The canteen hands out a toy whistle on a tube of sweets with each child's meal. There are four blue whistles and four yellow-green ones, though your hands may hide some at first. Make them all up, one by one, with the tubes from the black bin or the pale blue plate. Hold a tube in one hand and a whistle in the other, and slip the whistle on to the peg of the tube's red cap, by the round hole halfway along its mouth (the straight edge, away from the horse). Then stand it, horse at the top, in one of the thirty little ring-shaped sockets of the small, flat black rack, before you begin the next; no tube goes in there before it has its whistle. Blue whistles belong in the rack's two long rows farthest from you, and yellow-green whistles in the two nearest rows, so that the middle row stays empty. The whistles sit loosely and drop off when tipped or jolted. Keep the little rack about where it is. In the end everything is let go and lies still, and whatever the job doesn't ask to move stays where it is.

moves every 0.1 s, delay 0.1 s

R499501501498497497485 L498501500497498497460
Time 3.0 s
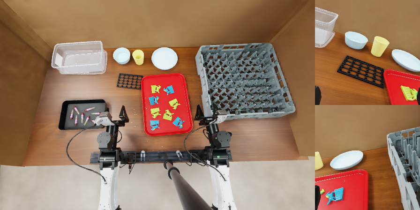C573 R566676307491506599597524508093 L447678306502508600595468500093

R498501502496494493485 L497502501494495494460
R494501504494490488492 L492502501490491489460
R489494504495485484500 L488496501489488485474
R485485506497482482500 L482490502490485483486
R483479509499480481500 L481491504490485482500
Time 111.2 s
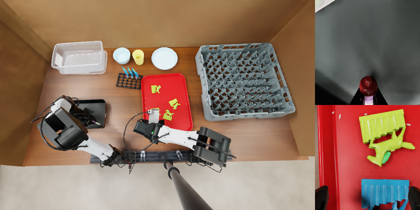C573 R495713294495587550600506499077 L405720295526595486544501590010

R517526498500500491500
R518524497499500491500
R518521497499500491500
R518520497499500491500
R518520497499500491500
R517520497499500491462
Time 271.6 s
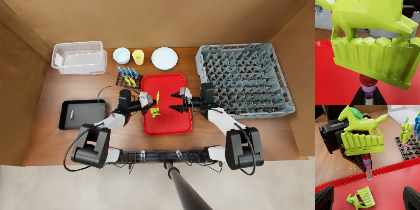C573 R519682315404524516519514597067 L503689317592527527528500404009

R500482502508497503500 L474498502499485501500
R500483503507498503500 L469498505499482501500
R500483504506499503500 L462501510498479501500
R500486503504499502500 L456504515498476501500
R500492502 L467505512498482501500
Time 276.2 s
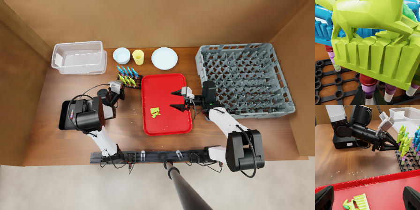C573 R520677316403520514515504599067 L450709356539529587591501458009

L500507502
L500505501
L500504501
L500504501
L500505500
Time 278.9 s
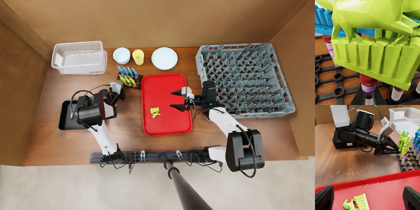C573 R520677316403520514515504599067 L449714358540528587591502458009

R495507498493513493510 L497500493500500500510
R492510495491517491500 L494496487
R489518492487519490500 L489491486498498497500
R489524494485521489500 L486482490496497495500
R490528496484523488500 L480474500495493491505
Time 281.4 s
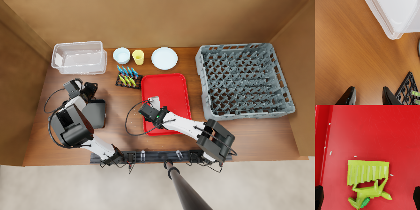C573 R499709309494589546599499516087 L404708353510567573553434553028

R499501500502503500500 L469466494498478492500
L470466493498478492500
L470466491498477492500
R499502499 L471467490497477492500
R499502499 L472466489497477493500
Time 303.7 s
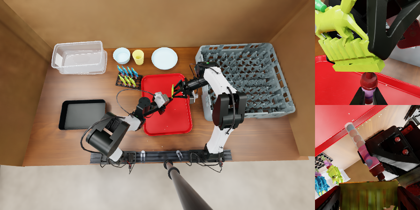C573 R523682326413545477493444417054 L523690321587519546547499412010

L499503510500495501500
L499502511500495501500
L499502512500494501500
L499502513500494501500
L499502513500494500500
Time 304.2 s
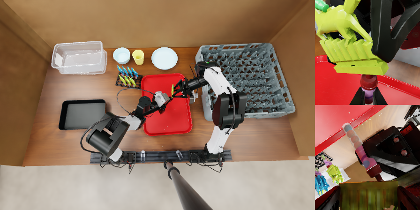C573 R523682326413544478493444417054 L523689322586520547548498412010

R500502499 L499502513501494500500
R500502499 L499502513501494500500
R500502499505496501490 L499501512501494501500
R500502499511493502490 L499500512501495500500
R500502499516491503490 L499500511501495500500
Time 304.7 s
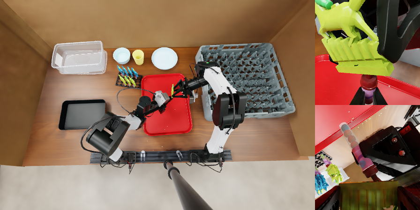C573 R523682326413544478494446416054 L523690323586521547549498413010

R500503499518490504490 L499500510501495500500
R500504499519490504490 L500499510501496500500
R501504499520489504490 L500499509501496500500
R501504499521489504490 L500498508501497500500
R501505499521488504490 L500498505
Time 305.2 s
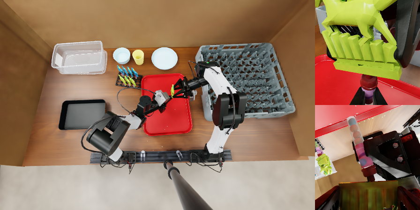C573 R523681326413543478507466406054 L523690325584521549551498414010

R501505499521488504490 L501497501
R500504499521489504490
R500504499514492503490
R500504499509495501490 L501500498
R500504499505497500490 L501501497
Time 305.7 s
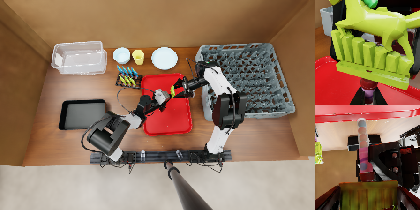C573 R523681326413544478519487403054 L523689326583520551553499415010

R500504499502498500490 L501501497
R500504499 L500501498
R500504499 L500501498
R500504499 L500501498
R500504499 L500501498
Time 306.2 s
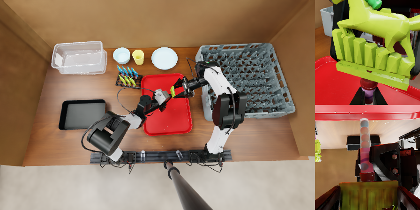C573 R523682326413544478521492403054 L523689326583520551553499415010

R500504499 L500501498
R500504499 L500501498
R500504499 L499501498
R500504499
R500503499
R500503499
R500503499
R501503499
R501503500
R501503500
R501503500499500499514
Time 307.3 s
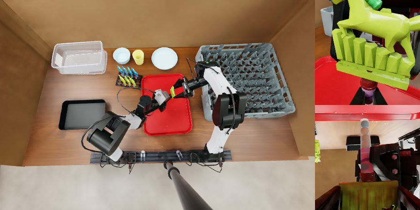C573 R523682326413545477521492403054 L523689326583520551553499415010

R501502500499500500514
R500502500499500500511
R499498501
R498496501
R498496501
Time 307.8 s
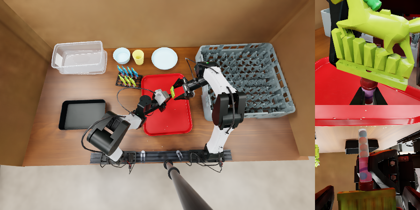C573 R524683326415547476522491403067 L523689326583520552553499415010

R506494500
R514493500499499502500
R521494511505500502500
R526496524513501502500
R533493530516504501500 L495501502
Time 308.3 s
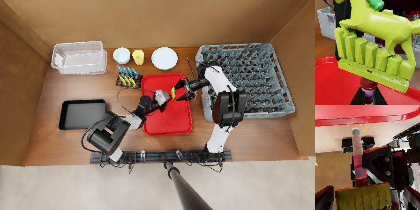C573 R527683325414544474523487403067 L523689325584520550551499414010

R538490530515506500500 L492500501
R535490525512506499500 L492500500
R536488522508509499500 L487500500
R538485520504512499500 L483500500500500500500
R532485517502512499500 L485500499
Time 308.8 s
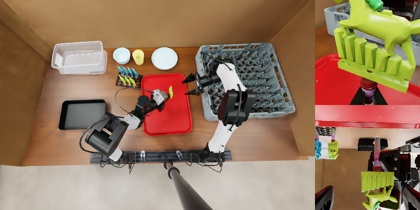C573 R539681333412546486515498401067 L520689326583520553554499416010

R530482514500514499500 L483499497501497500500
R528478510497516500500 L478500497501494501500
R525475508496516500500 L467499501501488501500
R522472505496516501500 L459497508501484500500
R513473502499512501500 L467498508501486500500
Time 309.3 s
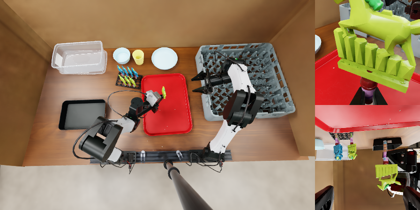C573 R552679337411545499496492400067 L509689326577521560562498422010

R507477501501508501500 L467499509501486500500
R504482500501505500500 L464500509500486499500
R503485501502504500500 L468499508500488499500
R503485501503504500500 L467499508500488499500
R503485500503503500500 L464500508500487499500
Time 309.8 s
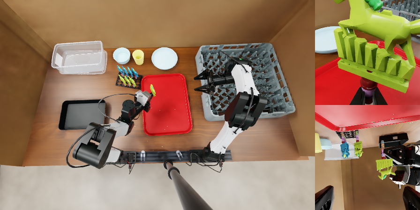C573 R553676337411545504490489401067 L495689330564522574576500435010

R503486500502503500500 L469501507500489499500
R502491500 L468501508500489499500
R501496500 L465501509500489499500
L470501508500490499500
L469501508500490499500
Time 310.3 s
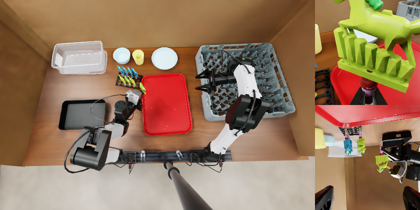C573 R554673337411545507487491401067 L480690333550522584586500449010

L466502509500489499500
L471502508501491499500
L470504509500490499500
L467509510498489499500
L471512509497490499500
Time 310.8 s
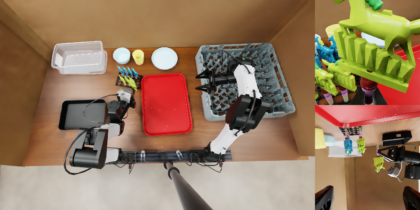C573 R554673337411545507487491401067 L469688337539519590592501460010

L470512511498489499500
L466512514499488499500
L471512513498490499500
L470512516498488499500
L467508521500487499500
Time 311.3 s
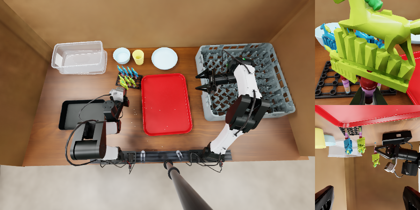C573 R554672337411545507487491401067 L454693340523522595597501477010

L470507520501488499500
L469510521501486499500
L470513523500485499500
L472513521499486499500
L475514521500487499500
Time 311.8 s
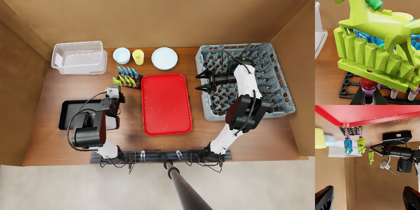C573 R554672337411545507487491401067 L443698347506523597600501493010

L479513520501489499500
L482515519500491499500
L485513516500492499500
L487510514501493499500
L490509513501495498500
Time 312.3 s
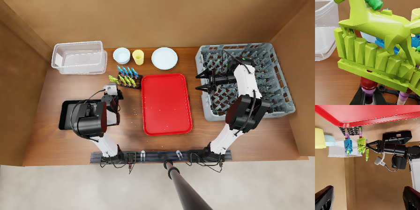C573 R554672337411545507487491401067 L437702353495523597600502505010

L493510512500497498500
L495509511
L495509511
L495510511
L496509510
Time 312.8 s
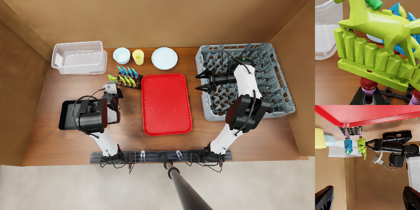C573 R554672337411545507487491401067 L435704355492523597600501508010

L497507508
L498505506
L498504506
L498504505
L498504505
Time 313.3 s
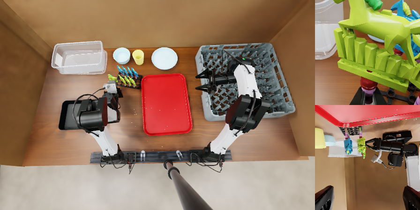C573 R554672337411545507487491401067 L435705356492523597600501508010

L499504504
L500502502
hold
hold
hold
